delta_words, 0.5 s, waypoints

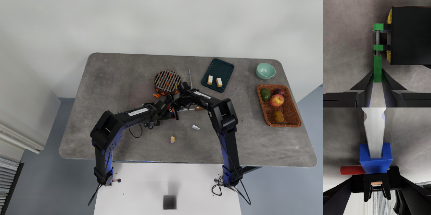R 32 952 506, -72 68 -12, 15 -2 -99, 77. L -40 959 434, -4 96 27, 99 0 16, 11. Camera 979, 2 87 49, 100 -2 0

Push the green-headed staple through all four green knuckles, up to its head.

R right 1 down 1 away 6 tipaway 1 cw 1 tipright 1 close 2 L right 4 near 29 tipnear 4 cw 3 tipright 1 close 11
